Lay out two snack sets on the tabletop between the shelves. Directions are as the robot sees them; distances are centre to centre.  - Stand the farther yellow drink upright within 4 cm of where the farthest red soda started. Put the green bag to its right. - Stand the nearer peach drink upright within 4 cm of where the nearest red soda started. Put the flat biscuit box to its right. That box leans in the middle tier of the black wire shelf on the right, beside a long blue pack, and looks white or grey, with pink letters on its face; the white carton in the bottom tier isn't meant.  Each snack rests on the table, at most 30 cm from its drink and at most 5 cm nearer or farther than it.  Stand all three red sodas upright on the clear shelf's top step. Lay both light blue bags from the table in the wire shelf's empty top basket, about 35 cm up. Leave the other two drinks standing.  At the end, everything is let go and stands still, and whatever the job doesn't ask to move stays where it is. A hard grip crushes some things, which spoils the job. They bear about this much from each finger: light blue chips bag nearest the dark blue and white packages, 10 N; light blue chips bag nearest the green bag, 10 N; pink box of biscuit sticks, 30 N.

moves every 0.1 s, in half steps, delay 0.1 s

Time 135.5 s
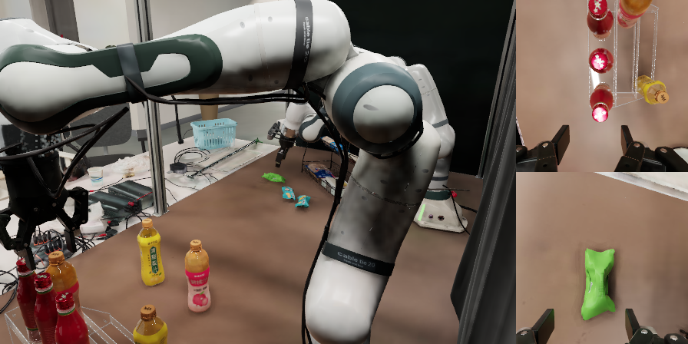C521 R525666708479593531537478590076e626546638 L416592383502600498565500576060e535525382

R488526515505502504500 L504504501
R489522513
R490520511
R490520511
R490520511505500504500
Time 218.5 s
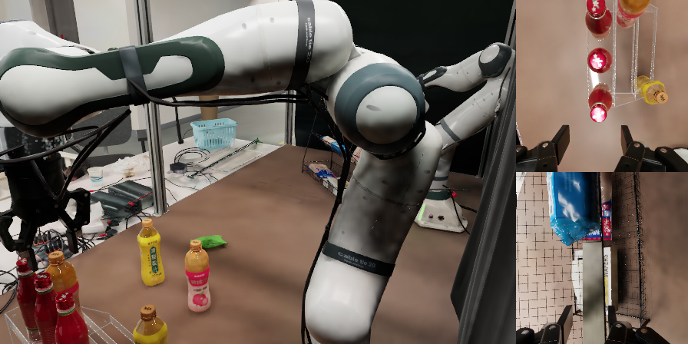C521 R625646687441580492578560520035e717538599 L416593383502600498565500576060e535525381

R497510509
R497510509
R499510510
R497508509
R497508509
R497508509
R497508509
R497508509500498500484
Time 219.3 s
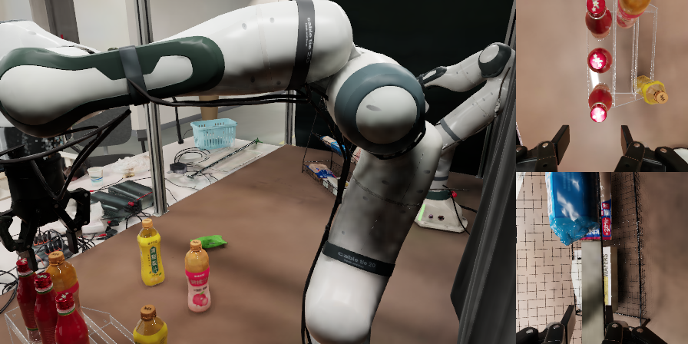C521 R625646687440580491577560520034e717538600 L416593383502600498565500576060e535525381

R499508510498498499484
R500506511499498497485
R500504511
R499502508
R499502508
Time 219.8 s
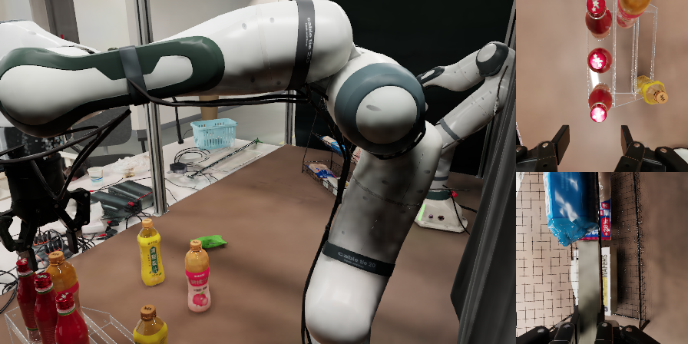C521 R625647688441580491578560520019e716537601 L416593383502600498565500576060e535525381

R500500506
R500500506
R498500506
R498500506
R506488508
R513474511
R523458512
R533444514
R540434512
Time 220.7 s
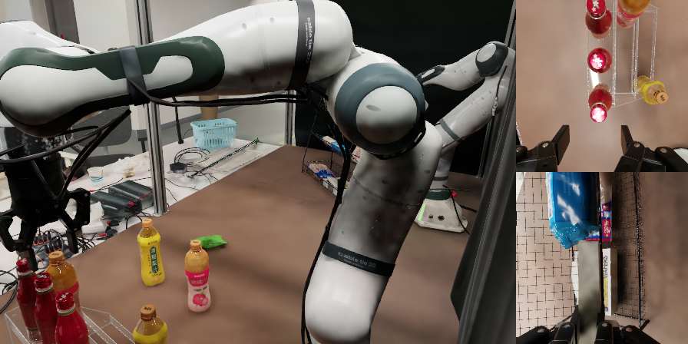C521 R627644689441580490577560520019e715537600 L416593383502600498565500576060e535525381

R545430512
R552424510
R561422509
R569414509
R574406511
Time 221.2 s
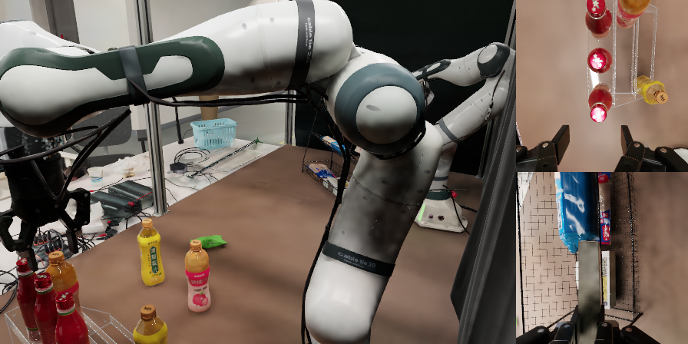C521 R634633693440579489577561520019e715538594 L416593383502600498565500576060e535525381

R578396513
R581388512e507524443
R575378510503502492500e502520448
R568374505505502485500
R552370502509500475500
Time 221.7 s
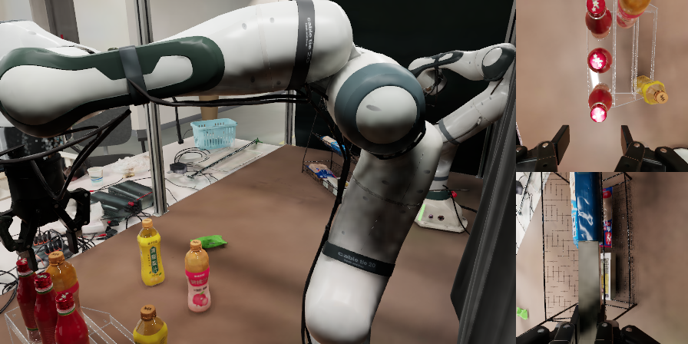C521 R646614697440579490576561522019e715540588 L416593383502600498565500576060e535525381

R539368497511500468500
R532366492513498464500
R531366492513500462500
R531374492510502472500
R532380494507504479500
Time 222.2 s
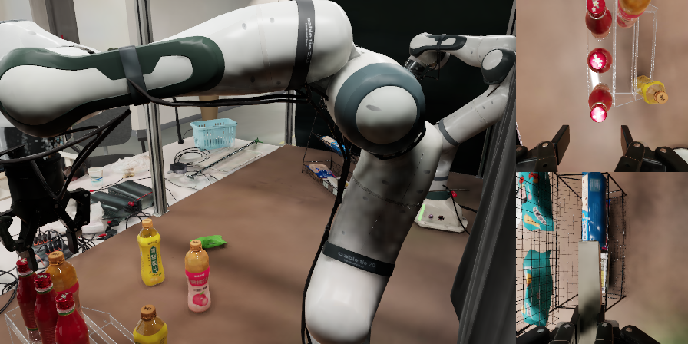C521 R647590697453588494584546529019e713540585 L416593383502600498565500576060e535525381

R534420495503506486500
R532456499500506487500
R528484499500506489500
R524498498498506489500
R522500499498506489500
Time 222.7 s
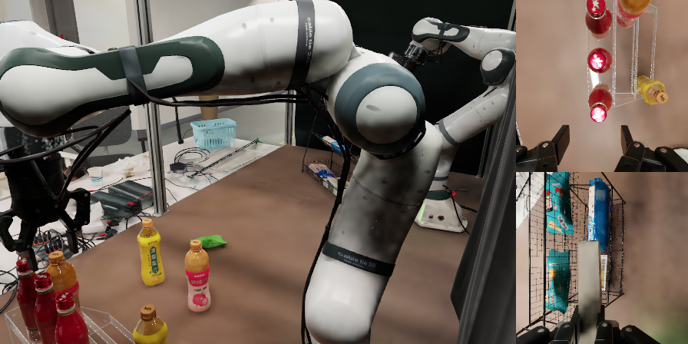C521 R649580697455589496584544530019e712539585 L416593383502600498565500576060e535525381

R522500499498506489500
R522500499498506489500
R522500499498506489500
R522500499500506489500
R521500501500506489500
R521500501500506489500
R521500501500506489500
R521500501500506489500
R521500501500506489500
R515498499499506491500
R510494497498504495500
R505494498
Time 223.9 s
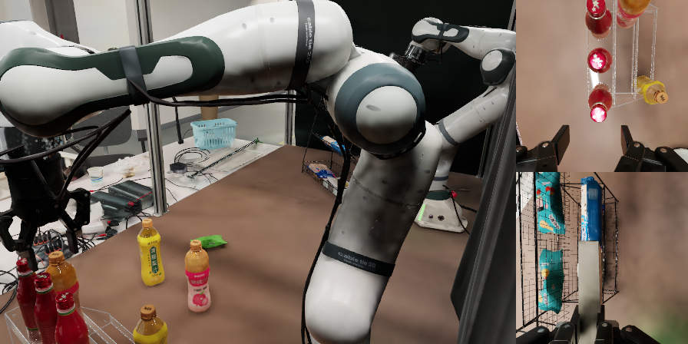C521 R651581697458591496587541528019e711539585 L416593383502600498565500576060e535525381

R505496498
R504498499
hold
hold
hold
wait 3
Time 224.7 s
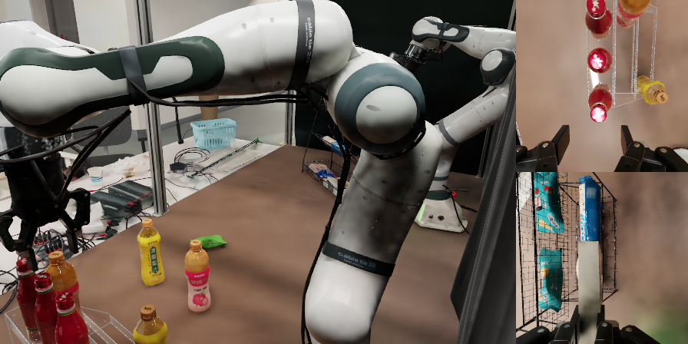C521 R651580697459591496587541527019e711539585 L416593383502600498565500576060e535525381

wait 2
R496466499503500492500
R492432499505500487500
R476396496507500479500
R465376496509498474500
R438388491509494475500
